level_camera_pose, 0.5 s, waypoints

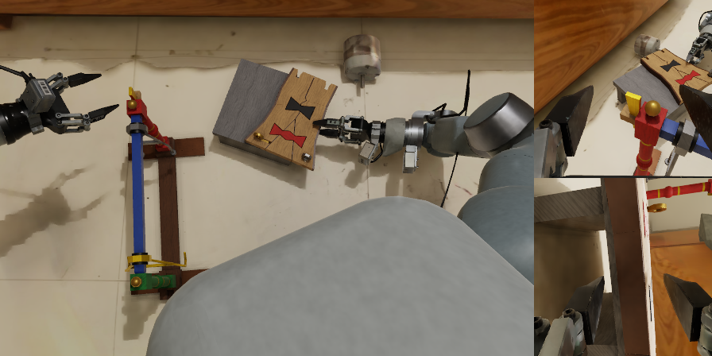R 125 1093 367, -98 16 14, -15 -98 10, 50. L -300 817 345, 78 38 49, 53 1 -85, 69. Camera 1203, 0 98 22, 100 0 0
R531773342402516514485402510050 L425704336578538549553501415069

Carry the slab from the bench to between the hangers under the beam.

R528772343402516515485402509028 L425704336578538549553501415070
